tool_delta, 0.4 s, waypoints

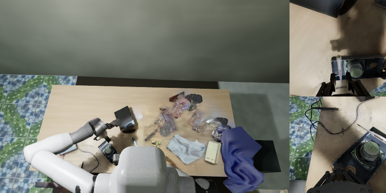R -212 1320 124, -84 54 -5, -6 0 100, 0. L -254 1250 267, 1 100 -1, 70 -1 -71, 23. Camera 1352, 0 91 43, 100 0 0

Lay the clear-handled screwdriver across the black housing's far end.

R526498448500500500536 L500500500501500500499
